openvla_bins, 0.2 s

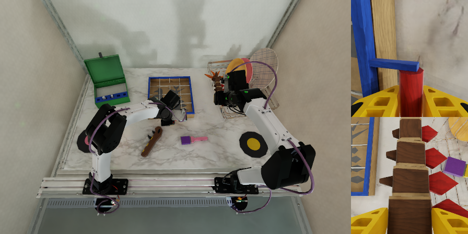R 226 -88 804, -6 -10 99, 100 -1 6, 41. L -23 14 928, 23 24 94, 4 97 -25, 18. Camera 854, 2 -51 -86

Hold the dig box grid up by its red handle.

130 124 126 133 129 129 0 129 111 103 149 128 130 34
